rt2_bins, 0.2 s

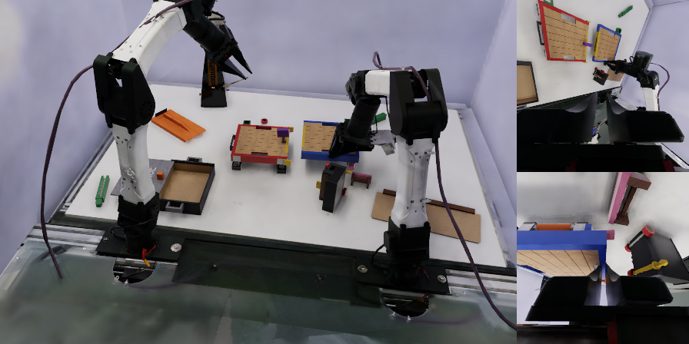R 343 -142 78, 2 18 -98, -100 -3 -3, 6. L 325 106 324, 41 -54 -73, 23 -72 66, 18. Camera -714 -79 863, 77 11 -63, 14 -99 0

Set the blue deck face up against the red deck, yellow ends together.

0 128 129 123 127 128 129 255 128 128 128 128 128 128 206
